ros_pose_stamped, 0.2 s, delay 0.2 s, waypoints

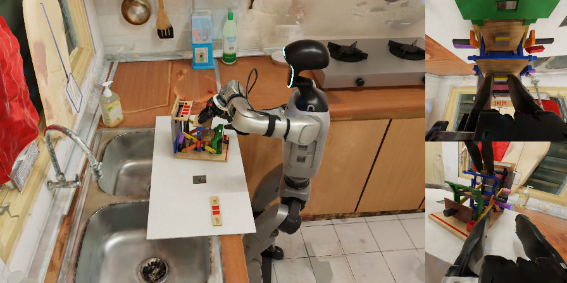R 281 -109 63, 89 45 10, 42 -89 19, 43. L 353 -3 148, 65 3 -76, -5 100 0, 22. Camera 143 1033 919, 12 -76 -64, -99 -16 0
right_pose: {position: {x: 0.2811, y: -0.1094, z: 0.0634}, orientation: {x: -0.635, y: -0.216, z: -0.735, w: 0.102}}
right_gripper: {position: 0.0435}
left_pose: {position: {x: 0.3528, y: -0.0031, z: 0.1477}, orientation: {x: -0.022, y: 0.937, z: 0.008, w: 0.350}}
left_gripper: {position: 0.0215}

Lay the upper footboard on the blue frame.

right_pose: {position: {x: 0.2812, y: -0.1099, z: 0.0639}, orientation: {x: -0.635, y: -0.212, z: -0.736, w: 0.098}}
right_gripper: {position: 0.0440}
left_pose: {position: {x: 0.3628, y: -0.0006, z: 0.1447}, orientation: {x: -0.023, y: 0.937, z: 0.003, w: 0.349}}
left_gripper: {position: 0.0000}
